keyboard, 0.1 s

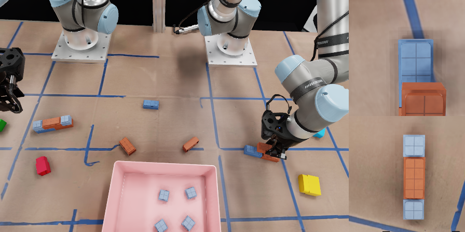R -446 534 336, 0 100 0, 26 0 -97, 50. L 385 655 250, 0 100 0, 25 0 97, 32. Camera 714, 5 87 49, 100 -6 0

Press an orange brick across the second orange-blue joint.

R> x1 L> x32
